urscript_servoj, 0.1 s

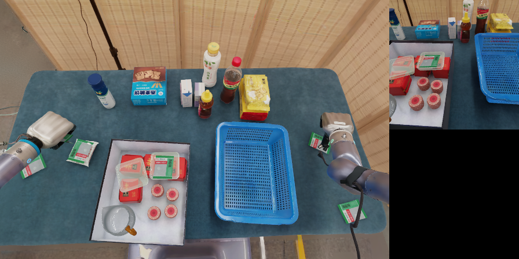R joints 54 -62 -8 -78 -3 39 -37, 457 -527 102, 2 11 -99, 94 -34 -2, 70, tips -22 81 126, -36 138 136, -34 80 85, -48 80 71, -62 79 58. L joints -62 -63 14 -68 83 39 -7, 526 351 141, 9 15 -98, 82 -57 -1, 1, tips -9 95 104, 8 107 136, 19 78 94, 34 77 79, 51 79 68. Camera 199 -22 831, 41 -7 -91, -12 -99 2
servoj([0.9410, -1.0826, -0.1469, -1.3629, -0.0553, 0.6848, -0.6418]) # right
rq_move(83) # right
set_thumb([-0.022, 0.081, 0.126]) # right
set_index([-0.036, 0.138, 0.136]) # right
set_middle([-0.034, 0.080, 0.085]) # right
set_ring([-0.048, 0.080, 0.071]) # right
set_little([-0.062, 0.079, 0.058]) # right
servoj([-1.0788, -1.0978, 0.2492, -1.1842, 1.4472, 0.6825, -0.1144]) # left
rq_move(252) # left
set_thumb([-0.009, 0.095, 0.104]) # left
set_index([0.008, 0.107, 0.136]) # left
set_middle([0.019, 0.078, 0.094]) # left
set_ring([0.034, 0.077, 0.079]) # left
set_little([0.051, 0.079, 0.068]) # left

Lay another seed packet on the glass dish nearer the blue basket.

servoj([0.9285, -1.1723, -0.1732, -1.2033, 0.0453, 0.6411, -0.6589]) # right
rq_move(67) # right
set_thumb([-0.022, 0.082, 0.126]) # right
rq_move(255) # left
